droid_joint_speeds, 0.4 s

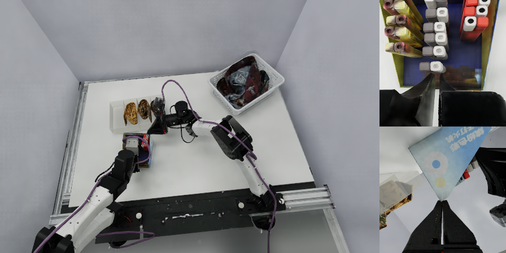R joints 38 133 85 40 -53 23, 355 158 106, -4 99 -10, -87 2 50, 0. L joints -28 49 17 -8 -19 -10, 240 237 59, 79 -5 -61, -12 -99 -7, 7. Camera -128 -1 987, 48 -3 -87, -9 -100 -2

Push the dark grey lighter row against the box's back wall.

[0.00, 0.00, 0.00, 0.00, 0.00, 0.00, 1.00, 0.02, 0.00, 0.00, 0.01, 0.01, 0.01, 0.94]
